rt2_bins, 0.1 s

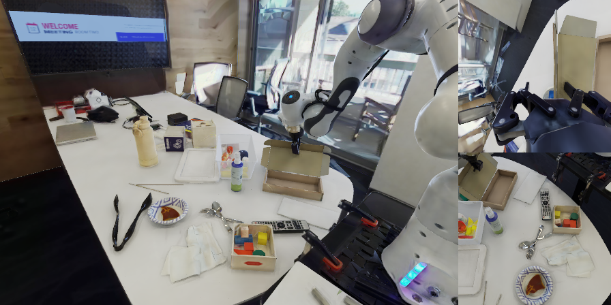R 585 -415 148, 13 -56 -82, -43 71 -56, 87. Camera 36 527 642, 67 -59 -46, -65 -76 2

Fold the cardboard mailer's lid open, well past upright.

0 128 128 128 128 128 128 1
